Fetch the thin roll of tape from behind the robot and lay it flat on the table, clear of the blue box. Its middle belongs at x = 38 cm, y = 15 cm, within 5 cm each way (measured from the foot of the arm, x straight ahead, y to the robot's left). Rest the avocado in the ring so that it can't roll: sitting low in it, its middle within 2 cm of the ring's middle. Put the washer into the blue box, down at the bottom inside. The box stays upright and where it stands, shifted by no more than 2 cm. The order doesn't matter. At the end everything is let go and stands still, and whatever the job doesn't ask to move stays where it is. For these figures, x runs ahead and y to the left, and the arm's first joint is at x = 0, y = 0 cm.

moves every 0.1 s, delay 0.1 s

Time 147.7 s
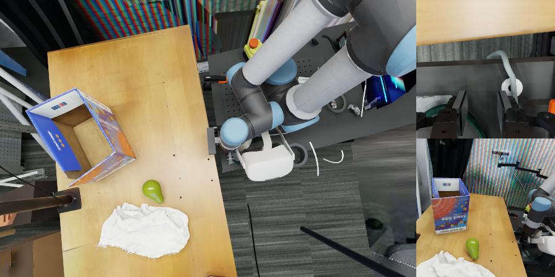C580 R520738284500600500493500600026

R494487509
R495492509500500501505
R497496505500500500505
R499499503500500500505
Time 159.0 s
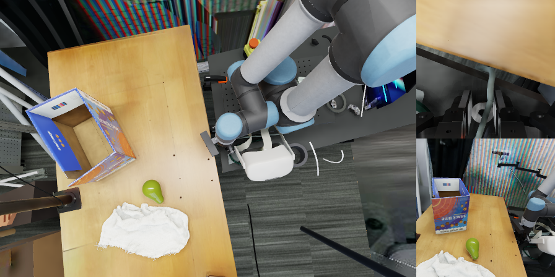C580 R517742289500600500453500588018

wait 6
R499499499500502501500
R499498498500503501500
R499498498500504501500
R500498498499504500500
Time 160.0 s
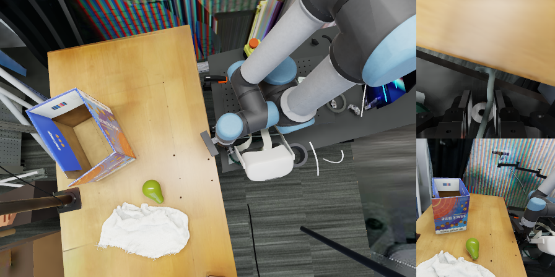C580 R516742289499600500455500589018

R500499498499503500500
R500499498500504500500
R500500498500505500500
R500500497500506500500
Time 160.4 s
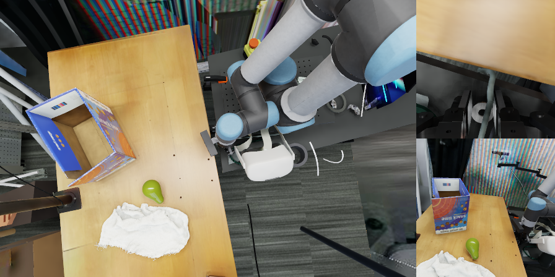C580 R516741288499600500459500591018

R501501497500506500500
R501501497500506500500
R501501497500506500500
R500500498500505499500
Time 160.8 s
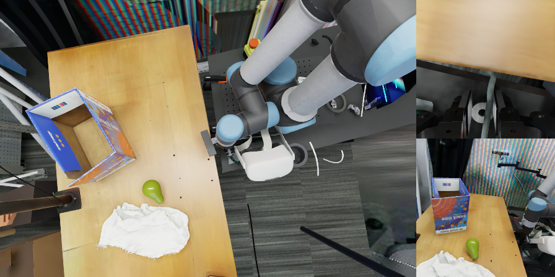C580 R516741287499600499466500594018

R500500498500505499500
R500500498500506499500
R500501497500507500500
R500501496500507500500
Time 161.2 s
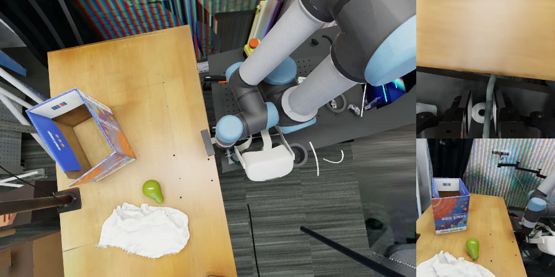C580 R516741286500600499473500596018

R500501496500506500500
R500501497500506500500
R500501497500506500500
R500500498500504500500
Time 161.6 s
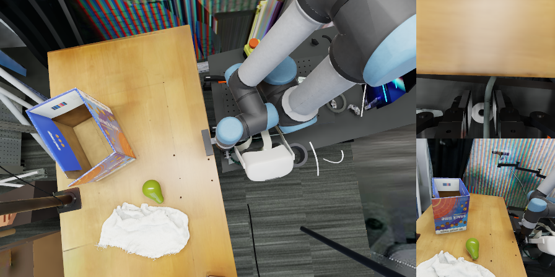C580 R516742285499600499481500598018

R500500497500504500500
R500501497500504500500
R500501497500506500500
R500501497500506500500
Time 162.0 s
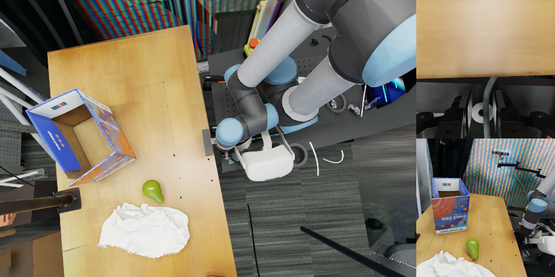C580 R516742284499600499486500599018

R500500497500506500500
R500501497500505500500
R500500498
hold
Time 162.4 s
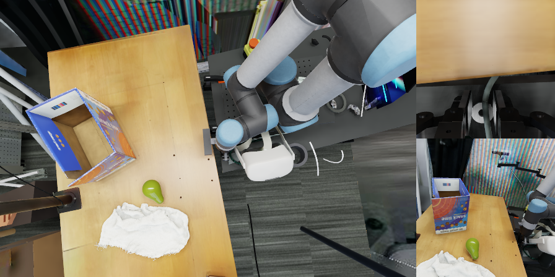C580 R516742284499600500493500600018

hold
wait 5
R500501499
R500503499
R500502500500500500508
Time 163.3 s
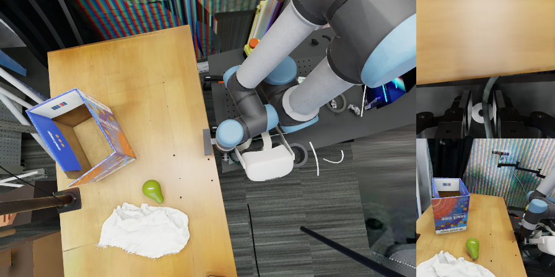C580 R516742283499600500493500600018

R500501500500500500508
R500500500500500500508
hold
hold
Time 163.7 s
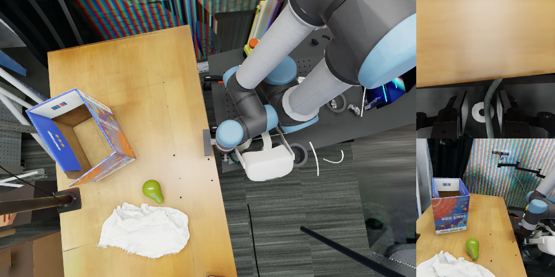C580 R516742283499600500493500600026

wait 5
R501492501
R501484501
R500477500
R499477499
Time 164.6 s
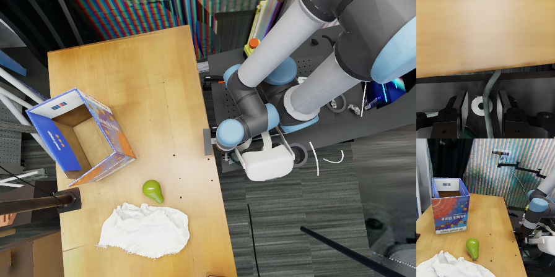C580 R517739284500600500493500600026

R501482495500500500494
R504487490500500500494
R505491488500500500487
R504490488500500501492
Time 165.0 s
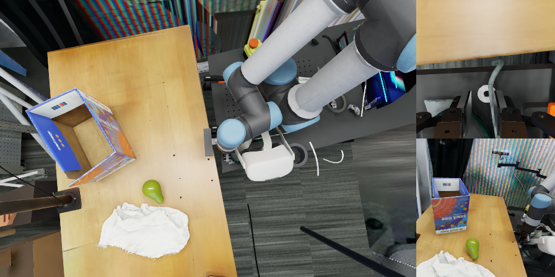C580 R518734282500600500493500600020

R502493492500500501493
R501496496
hold
hold
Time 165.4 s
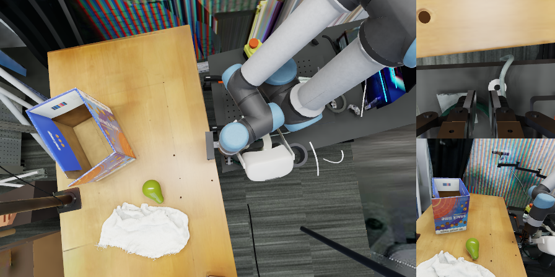C580 R519732279500600500493500600013

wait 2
R499500499500500500494
R499501499500500500494
R499502499500500500494
R500503500
R500504500
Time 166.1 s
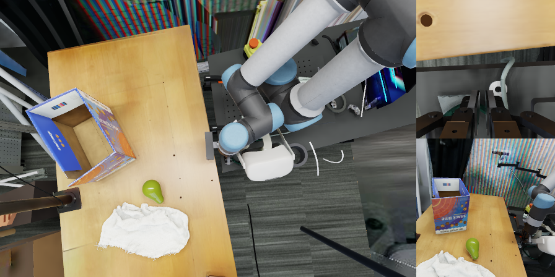C580 R518732279499600500493500600007

R501504500
R501504500
R501504501
R501504501
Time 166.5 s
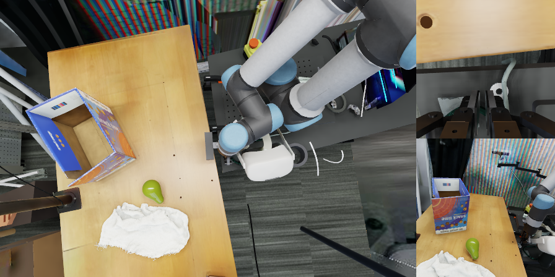C580 R518733279499600500493500600007

R501504501
R501504501
R502505501
R502505501
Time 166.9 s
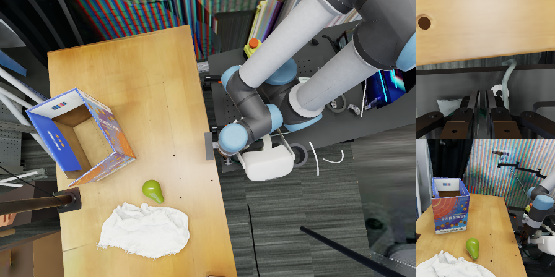C580 R518734279499600500493500600007

R501505501
R501504500
R501503501
R502503501
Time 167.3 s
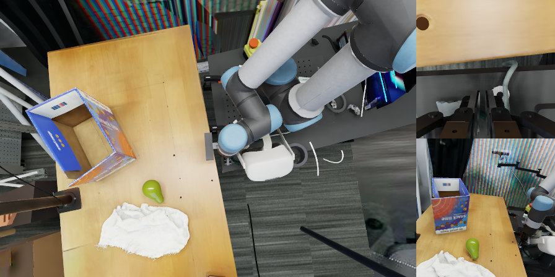C580 R518735279499600500493500600007

R501504501
R501504501
R501504501
R502504501
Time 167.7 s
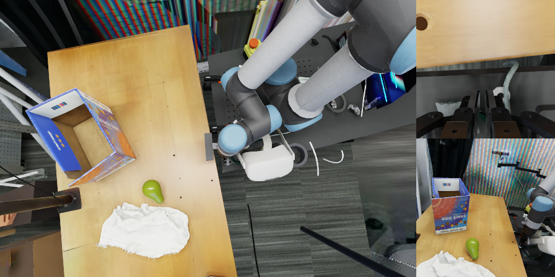C580 R518735279499600500493500600007

R502505501
R502505501
R501504501
R501504501
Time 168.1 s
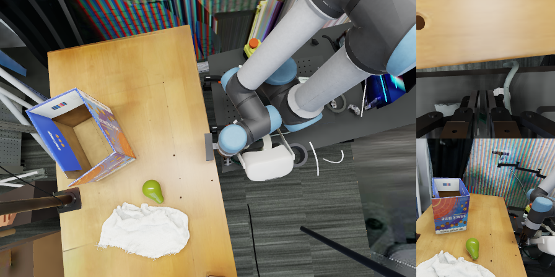C580 R518736279499600500493500600007

R502504501
R502505501
R502505501
R501505501
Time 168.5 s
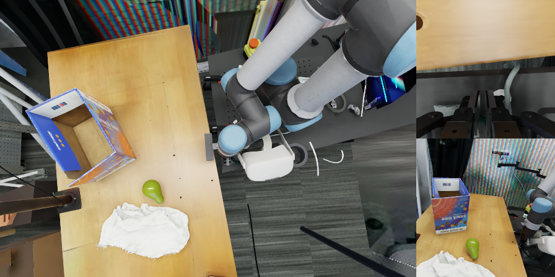C580 R518737279499600500493500600007

R501504501
R501504501
R502504502
R502504502
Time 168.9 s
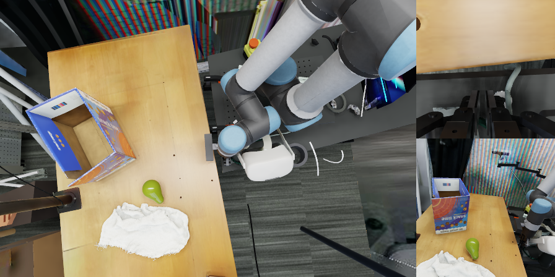C580 R518738279499600500493500600007

R502504502
R501504502
R501505502
R501505502
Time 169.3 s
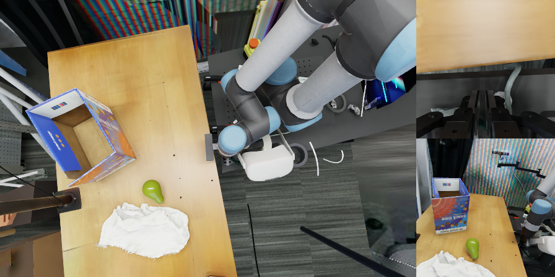C580 R518739279499600500493500600007

R501505502
R501504502
R501503502
R501502502500500499506
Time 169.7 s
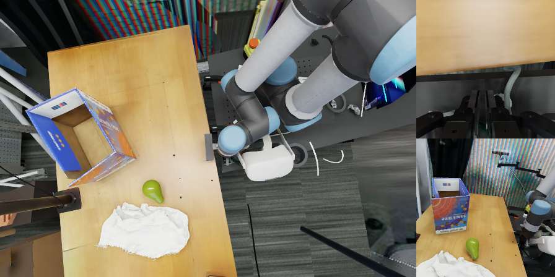C580 R518741279499600500493500600007

R501502503500500499506
R502502504500500500506
R501502504
R501502504
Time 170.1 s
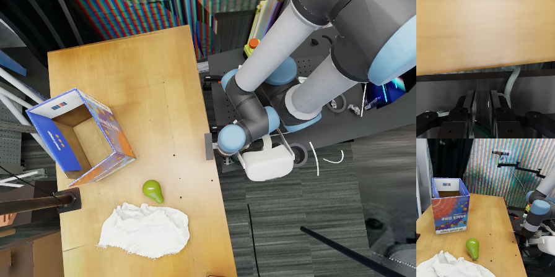C580 R518741280499600500493500600013

R501502504
R501502504
R501501503
R500501502500500500516
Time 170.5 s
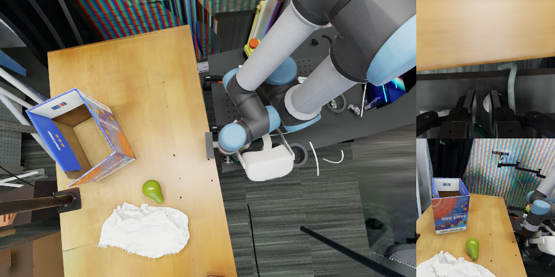C580 R518741281499600500493500600013

R501501503500500500516
R501501504500500500516
R501501504
R500501503
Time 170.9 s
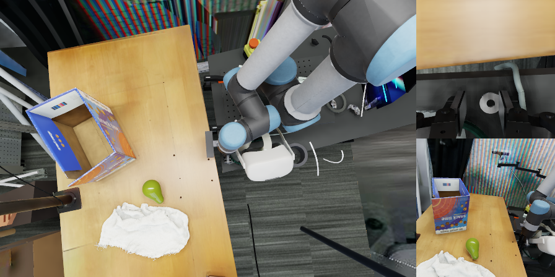C580 R518742282499600500493500600029

R500501503
R501501503
R501500502
hold
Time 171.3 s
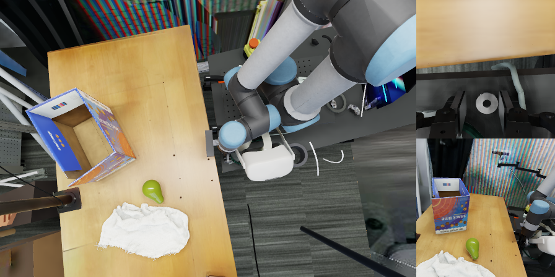C580 R518742282499600500493500600029

hold
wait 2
R500501501
R501502501
R501502502
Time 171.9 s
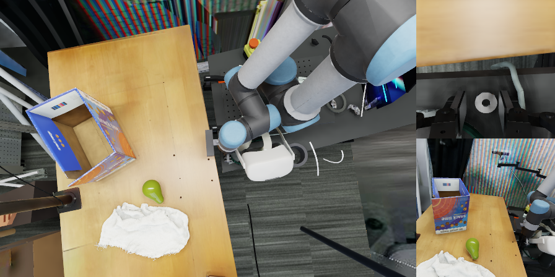C580 R518742283499600500493500600029

R501502501
R501503501
R501503500
R501503500
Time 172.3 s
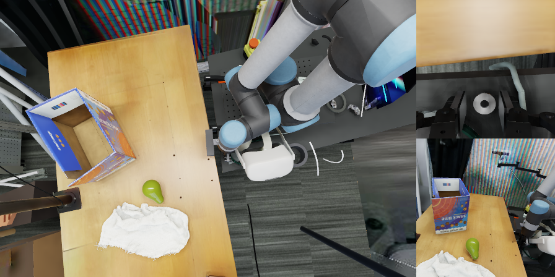C580 R518743283499600500493500600029

hold
hold
hold
hold
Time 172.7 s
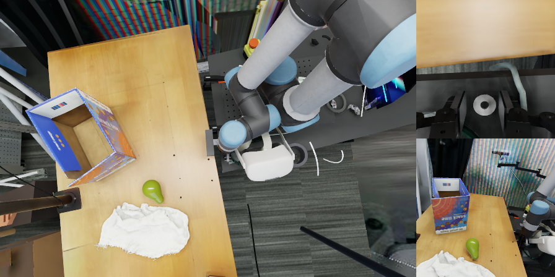C580 R518743283499600500493500600029

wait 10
R500500500500500500487
R500500500500500500487
R500500500500500500487
hold
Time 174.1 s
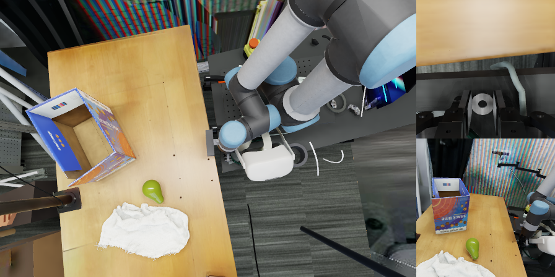C580 R518743283499600500493500600018

hold
hold
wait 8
R500484500500500500481
R500468500500500500481
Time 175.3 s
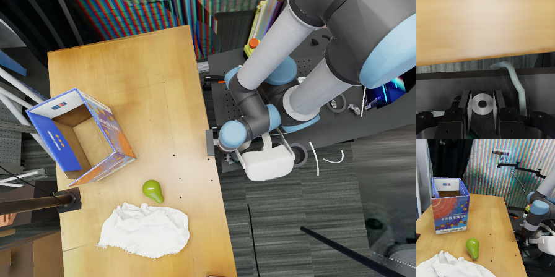C580 R519743283499600500493500600019

R499447500500500500481
R498439499
R486436500499499501490
R475440501499497501490
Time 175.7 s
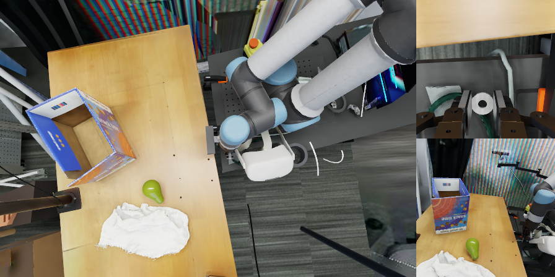C580 R519726283500600500493500600019

R459448502499495501490
R450454502500494501490
R444458503500493501490
R444459504500493501490
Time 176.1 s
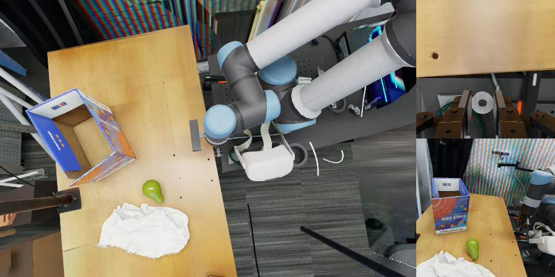C580 R505708284500600500487500599019

R444459504500493500490
R444459504500493500490
R444459504500493500490
R445459505500493501490
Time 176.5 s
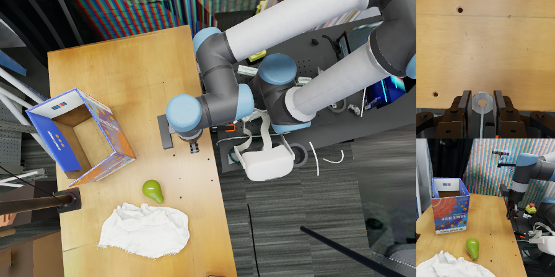C580 R486694286500600500478500598019

R445460504500493501490
R445459505500493500490
R444459505500493500490
R444459505500493500490
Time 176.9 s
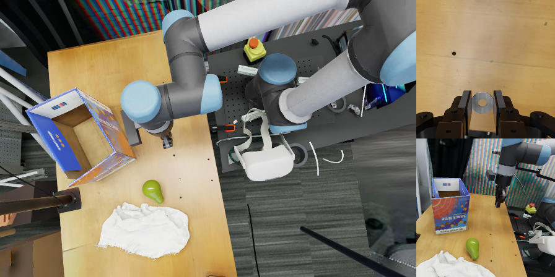C580 R467679288500600500469500595019

R444460504500493501490
R445460505500493501490
R445459505500493500490
R445459506500493500490
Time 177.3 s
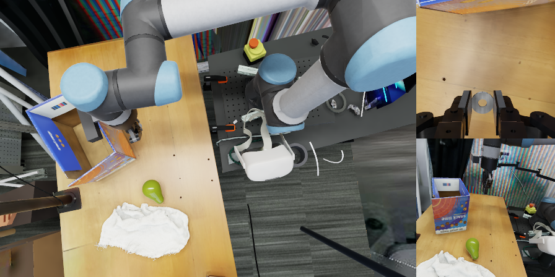C580 R445664289500600500460500592019

R444459505500493500490
R445460506500494501490
R445460505500494500490
R445460506500493500490
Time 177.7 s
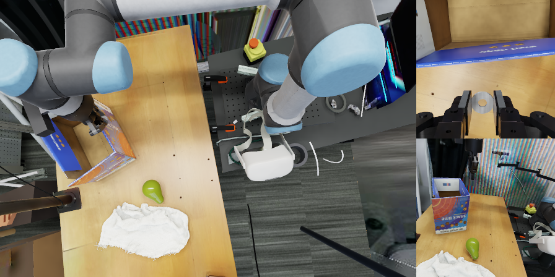C580 R428651291500600500453500588019

R444460506500493500490
R445460506500493501490
R464474505500496500490
R484489503
